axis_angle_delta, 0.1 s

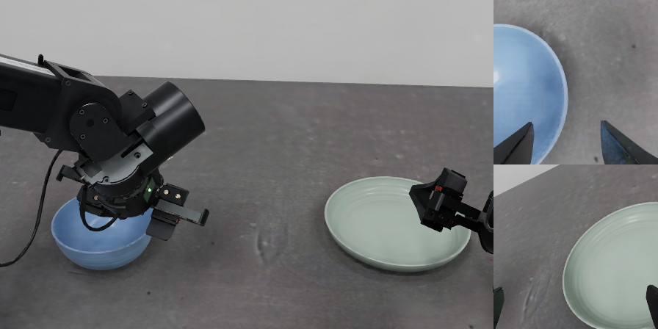R 255 -249 145, 83 43 -34, 22 -83 -52, 84. L 267 102 103, 57 2 -82, -24 -95 -18, 37. Camera -338 -62 592, 83 5 -56, 6 -100 0

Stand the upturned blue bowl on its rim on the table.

right position: 0.0 0.0 0.0; rotation: -0.57 -0.47 0.68 0.1
left position: 1.2 0.2 -2.1; rotation: 0.93 0.22 0.29 0.7; gripper: 3.8
